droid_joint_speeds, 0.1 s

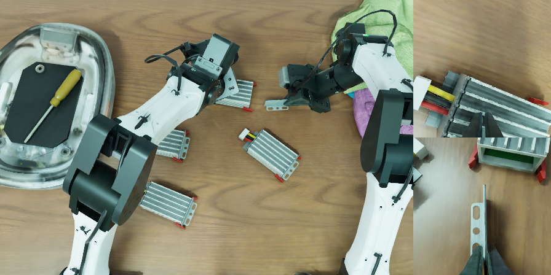R joints -3 136 102 -62 -39 -99, 431 -173 22, -4 64 -77, 100 5 -1, 3. L joints -31 125 90 -26 -3 -47, 461 -9 47, 46 -20 -86, 23 -91 34, 3. Camera 30 27 906, 33 -1 -94, 0 -100 1

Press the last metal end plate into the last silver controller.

[0.00, 0.00, 0.00, 0.00, 0.00, 0.00, 0.98, 0.00, 0.00, 0.00, 0.00, 0.00, 0.00, 0.96]
